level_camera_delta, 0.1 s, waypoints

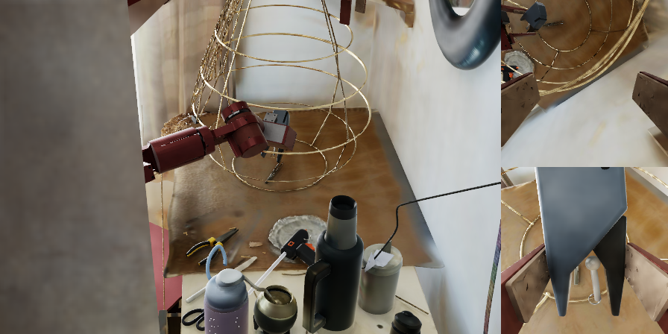R 56 961 1498, 30 68 67, 92 -1 -40, 52. L 232 680 1605, -2 100 -1, 52 2 86, 74. Camera 1084, 0 57 82, 100 0 0

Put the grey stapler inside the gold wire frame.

R504520516497500500459 L500500500
